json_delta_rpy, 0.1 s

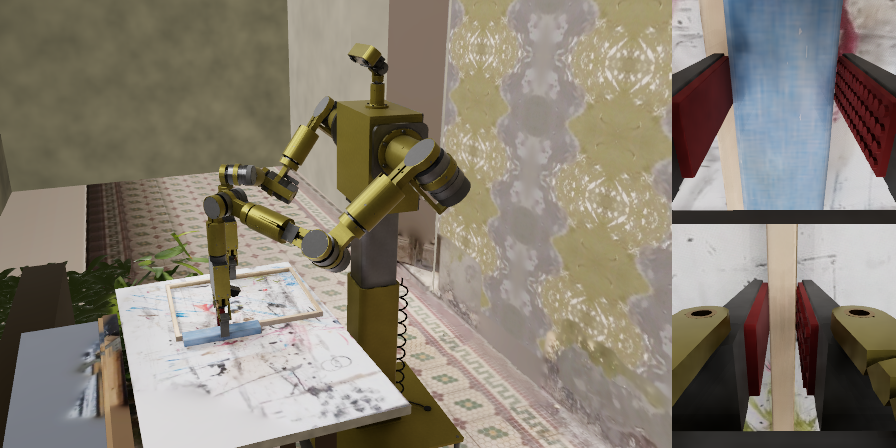R 448 -146 24, -1 -2 -100, 3 -100 2, 12. L 526 217 34, 0 1 -100, -3 100 1, 47. Base. Camera 672 1676 859, -29 -89 -34, -95 31 0

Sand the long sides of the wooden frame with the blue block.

{"right": {"grip": 0.00}, "left": {"position": {"x": -5.7, "y": -0.2, "z": 0.3}, "grip": 0.04}}
